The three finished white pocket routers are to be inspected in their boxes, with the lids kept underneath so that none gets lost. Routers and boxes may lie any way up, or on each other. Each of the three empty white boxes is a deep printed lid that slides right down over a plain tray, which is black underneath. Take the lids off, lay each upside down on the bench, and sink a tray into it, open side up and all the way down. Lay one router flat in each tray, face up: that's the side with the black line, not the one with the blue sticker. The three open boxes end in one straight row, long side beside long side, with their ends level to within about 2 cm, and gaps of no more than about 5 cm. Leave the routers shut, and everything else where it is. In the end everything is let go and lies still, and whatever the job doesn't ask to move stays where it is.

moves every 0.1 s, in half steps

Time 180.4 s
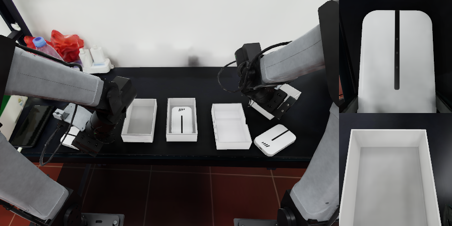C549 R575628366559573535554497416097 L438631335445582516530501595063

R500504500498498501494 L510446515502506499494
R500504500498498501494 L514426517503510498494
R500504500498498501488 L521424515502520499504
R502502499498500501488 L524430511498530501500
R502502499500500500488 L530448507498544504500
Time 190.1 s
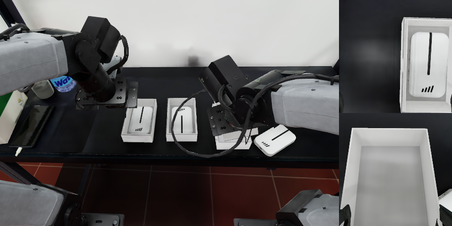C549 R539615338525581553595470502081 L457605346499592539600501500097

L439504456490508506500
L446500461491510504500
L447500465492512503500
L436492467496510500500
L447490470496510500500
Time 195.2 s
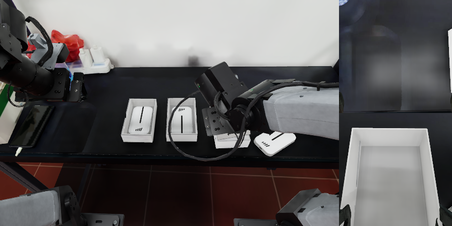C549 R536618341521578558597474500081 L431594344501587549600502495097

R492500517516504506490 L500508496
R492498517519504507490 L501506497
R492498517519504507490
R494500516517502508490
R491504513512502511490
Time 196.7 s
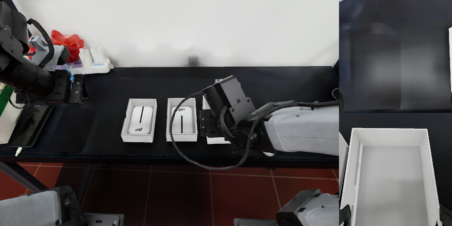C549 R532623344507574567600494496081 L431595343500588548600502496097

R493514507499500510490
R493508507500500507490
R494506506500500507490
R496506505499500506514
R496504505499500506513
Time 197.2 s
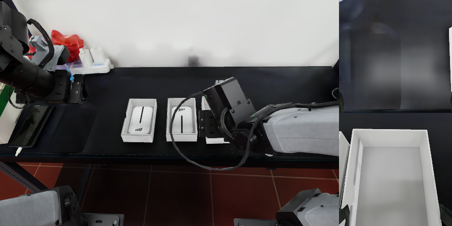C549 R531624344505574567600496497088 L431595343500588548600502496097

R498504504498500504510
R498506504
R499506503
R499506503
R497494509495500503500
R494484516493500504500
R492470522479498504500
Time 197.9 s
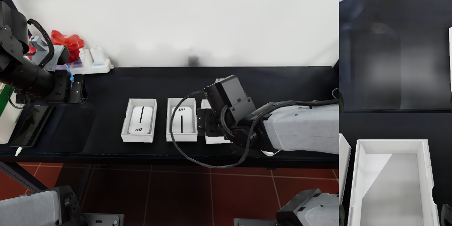C549 R531622345505575566600497496093 L431595343500588548600502496097

R494462523469496503500
R499460520454496503500
R502470506444494502500
R506484494442492499460
R509496485446492497460
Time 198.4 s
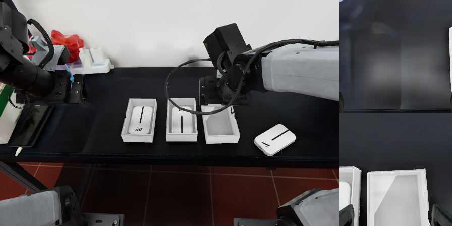C549 R530610354503586551600500494064 L431595343500588548600502496097

R510526472456494495460
R511548469468494494466
R507566474477494498475
R505576485484496498491
R502580492490498499500
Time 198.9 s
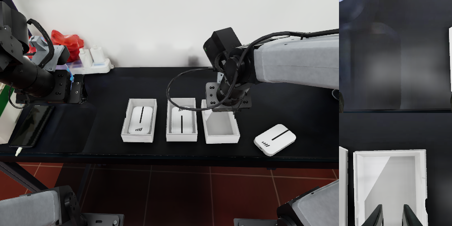C549 R532617350505592538600497496020 L431595343500588548600502496097

R497576499
R496562500
R496552500
R496544498
R498540497
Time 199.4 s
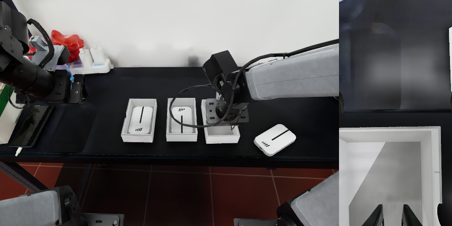C549 R533630347505593537600496496020 L431595343500588548600502496097

R498536494
R497532492499498506500
R496528493
R497526492
R494498502497498502500
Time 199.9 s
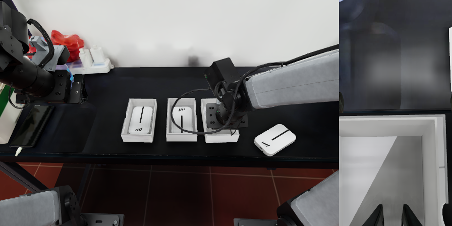C549 R533632347504592540600498496019 L431595343500588548600502496097

R490468511497498502500
R491430515
R490394518
R496400505
R505424485488498500500
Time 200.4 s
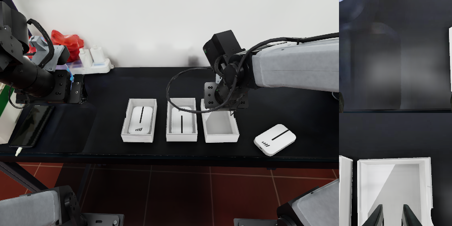C549 R530618353502590544600500496019 L431595343500588548600502496097

R509470473483498496500
R507496474482498497500
R504502481487498499500
R501498490491498501500
R500496496494498502500
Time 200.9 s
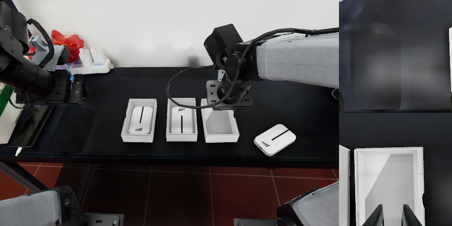C549 R532615349504592538600497496019 L431595343500588548600502496097

R497494499
R496494500
R497492502
R497492502
R497492502
R495492503
R495492503
R495492503
R497494502
R497494502
R497494502
R497494502
R497494502
R497494502
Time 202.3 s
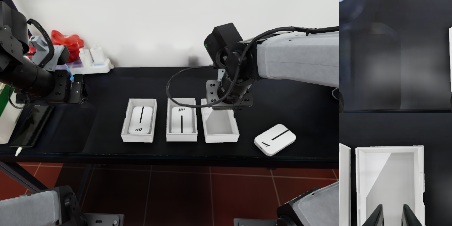C549 R531614349504593537600498496019 L431595343500588548600502496097

hold
hold
hold
hold
hold
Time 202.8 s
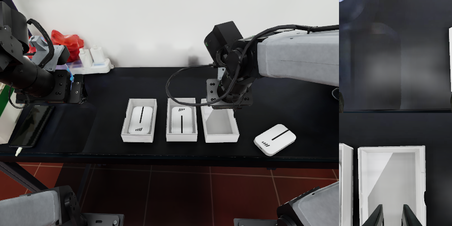C549 R531614349503593537600498496019 L431595343500588548600502496097

hold
hold
hold
hold
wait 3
R510508489501508497540
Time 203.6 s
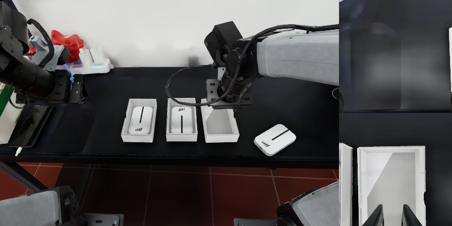C549 R531614349503593536600498497028 L431595343500588548600502496097

R520516475500516493540
R534514464500530493540
R545508455503542493526
R550496451507552493517
R552492448507558493500
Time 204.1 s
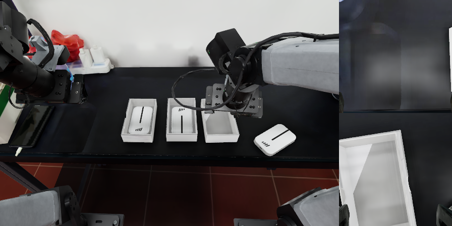C549 R536615344512593536598496479084 L431595343500588548600502496097

R557496444507560493500
R560500442506562491500
R564500440506564491500
R564498440506564491500
R565498439506564491500
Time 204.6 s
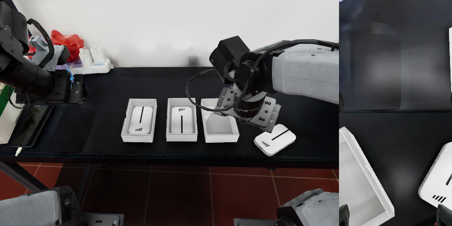C549 R544613336525591533584496446084 L431595343500588548600502496097

R564498437505564490500
R566498436505564490500
R568498435505564490500
R565506439504560488500
R562512446504554488500
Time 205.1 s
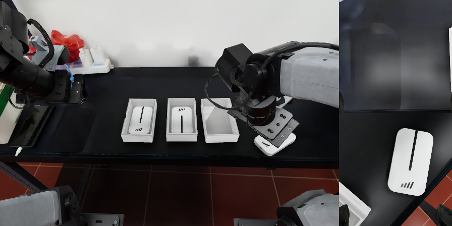C549 R552613328536590525561497421084 L431595343500588548600502496097

R551514458502538489500
R539520472502526489500
R529522486503514491500
R525524491503510491500
R522524498503508491500
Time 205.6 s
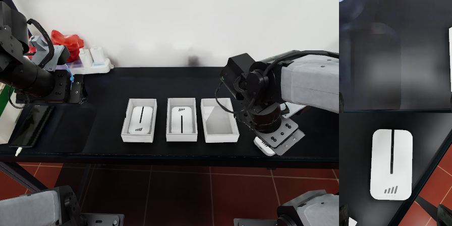C549 R556616325540590520551497414084 L431595343500588548600502496097

R521522499503506491500
R519520500502506492500
R514518500501504494500
R511516502502502499500
R509514499
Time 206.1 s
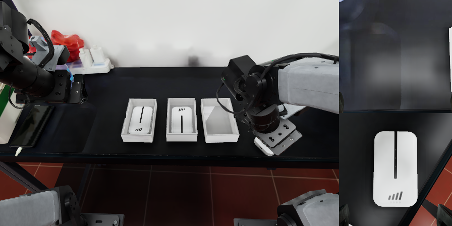C549 R557619328540589521549499413084 L431595343500588548600502496097

R507512493
R507512488
R507512486
R507512486495500496500
R507512486495500496500
R507512486495500496500
R507510486497500495500
R507510486497500495500
R507510486497500495500
R509510485497502495500
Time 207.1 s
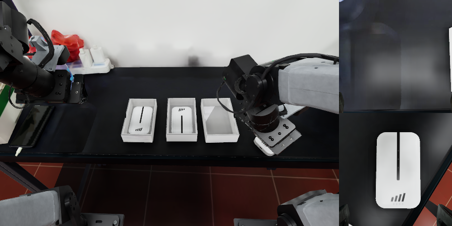C549 R557619328539589522549500413084 L431595343500588548600502496097

R509510485497502495500
R509508487
R508506490
R508506490
R508504490
R508504490
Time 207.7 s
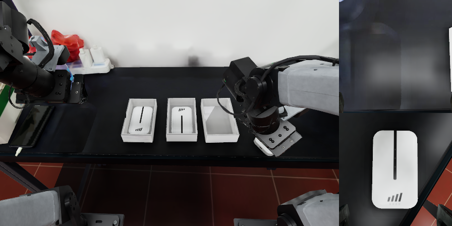C549 R557620327540589521549499413084 L431595343500588548600502496097

R507504493
R507502493
R507502493
R506502494
R506502494
R507502496
R507502496
R506502494
R506502494
R509506496
R511512498
R514524500498502494500
R517536504498504494500
R519544507500504493500
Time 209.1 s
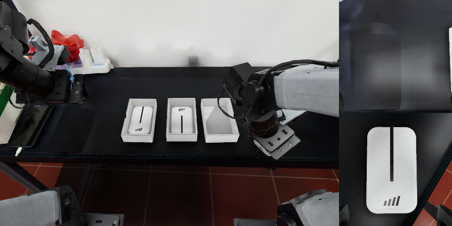C549 R558624327541590518547497412084 L431595343500588548600502496097

R518546510501502494500
R516542511504500495500
R515538512504500495500
R511530510
R510524508
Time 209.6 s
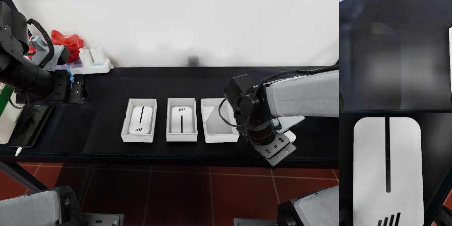C549 R560633328541589517546496411084 L431595343500588548600502496098

R509516506
R510512501
R509510496
R511510491
R510510489496500498494
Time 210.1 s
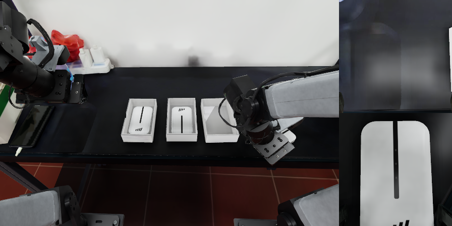C549 R560633330542588521547499412083 L431595343500588548600502496098

R507510488494500499494
R507510488494500499488
R504510488494498499488
R504510488494498499488
R503510486494498499488
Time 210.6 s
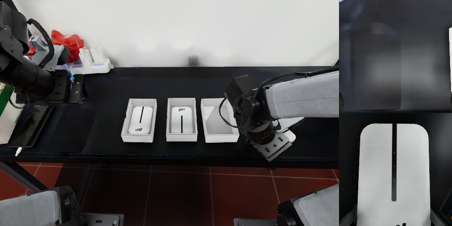C549 R561633330542588521547499412064 L431595343500588548600502496098

R503510486494500499489
R503510486494500499492
R503510486494500499494
R503510486494500499494
R502490492496500500504
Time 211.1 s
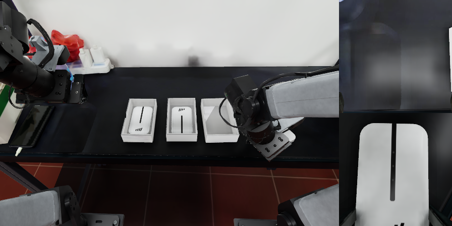C549 R561633330542588521547499412063 L431595343500588548600502496098

R500472500498500501500
R498444501
R499420503
R497404507504496500500
R498402501502494499500
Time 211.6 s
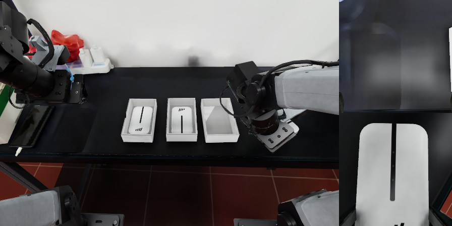C549 R560625331541589522547500412063 L431595343500588548600502496098

R490422499499482498500
R481440500497472499500
R473468506498458497500
R467484512500450496500
R463484524504444495500
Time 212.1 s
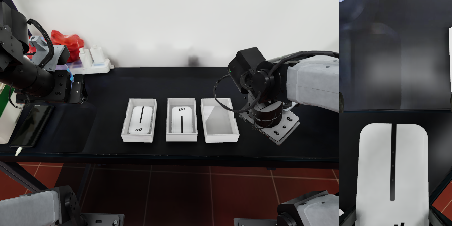C549 R557616331537589526560498420063 L431595343500588548600502496098

R462484529507442496500
R458480534511440498500
R456476538512440500500
R454476539513438499500
R452474543513438499500
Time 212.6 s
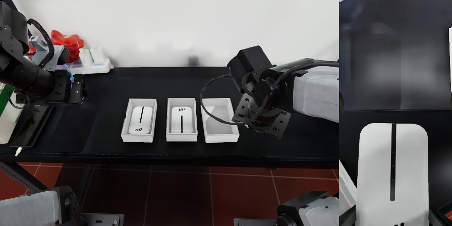C549 R551615334526588539585497448063 L431595343500588548600502496098

R452474543513438499500
R453472545514438500500
R449472547514438500500
R449472550516440502500
R450474551512450504500
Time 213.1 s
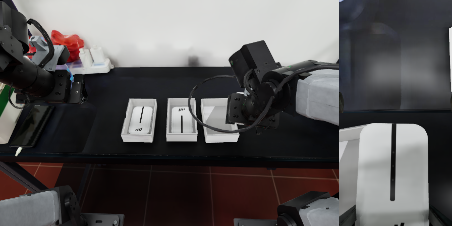C549 R544614338512588546598497481063 L431595343500588548600502496098

R453478549510460505500
R458480549509470506500
R467468545513480506500
R474468541514488507500
R479474535513492506500
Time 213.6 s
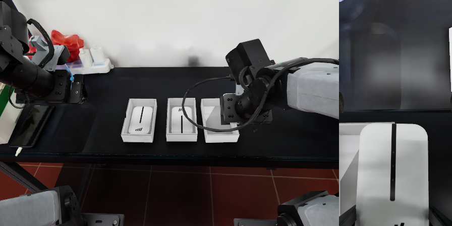C549 R540616341506590543600496495063 L431595343500588548600502496098

R482480531509494506500
R482484531508496505500
R482484531509496506500
R483480530510496505500
R483474530513496506500
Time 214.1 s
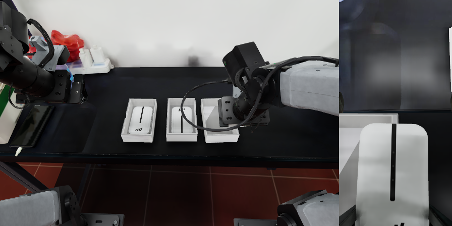C549 R540619340506592539600495497063 L431595343500588548600502496098

R483472530513496506500
R485470531514498507500
R485470531514498507500
R485468531514498507500
R485468531516498506500
R485468531516498506500
R486470530516498506500
R486470530516498506500
R486470530516498506500
R486470530513498506500
R488470529513498506500
R488470529513498506500
R485470529513498506500
R485470529514498507500
R485470529514498507500
R487470528513498506500
R487470528515498505500
R487470528515498505500
R488470529515498505500
R488470529515498505500
R488470529515498505500
R488470529515498505500
R488470529515498505500
R488470529515498505500
R488470526513498506500
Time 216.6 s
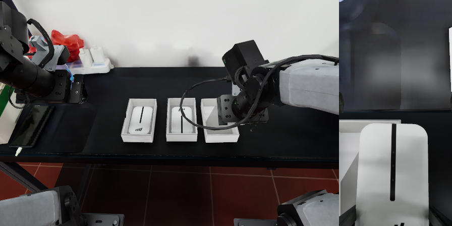C549 R539618342505591541600496497063 L431595343500588548600502496098

R491476520510500505500
R495486510507500503500
R496492505
R498492504
R498492504
R493494500497498502500
R486494497492498503500
R476496492481496503500
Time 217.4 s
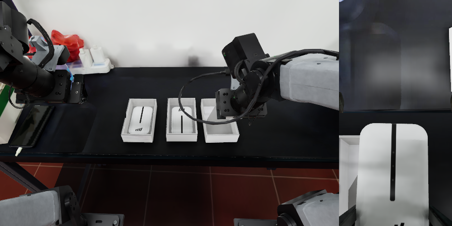C549 R538615345503590543600498498063 L431595343500588548600502496098

R468504483466496503500
R464512473457496504500
R466516465453498504500
R475524461456500502500
R481530460463500502500
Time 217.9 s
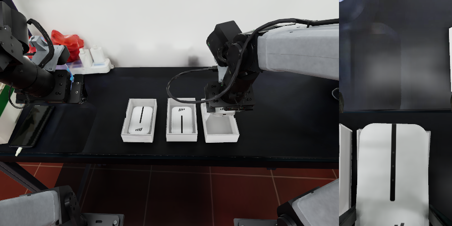C549 R531615346501596527600499502063 L431595343500588548600502496098

R493546459472500501500
R499556462478502500500
R504554469484502498500
R504554473487502499500
R501538480491502501500
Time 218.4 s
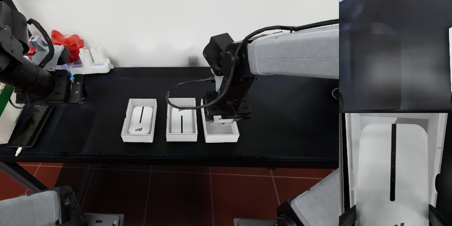C549 R531622342501598518600498502063 L431595343500588548600502496098

R499526484494502502500
R501520483493502500500
R501520480491502501500
R502520477490502499514
R504520476490502499509
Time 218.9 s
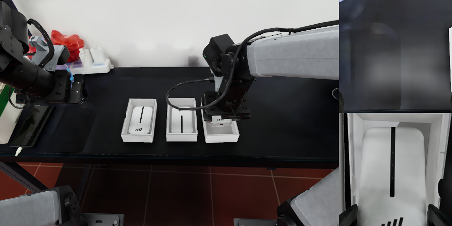C549 R530623343500598519600499502066 L431595343500588548600502496098

R504520476490502499505
R504522473487502499500
R506522472487502499500
R506522472487502499500
R506522472487502499500
R504504476490502499500
R503488482493502500500
R511468484494502499500
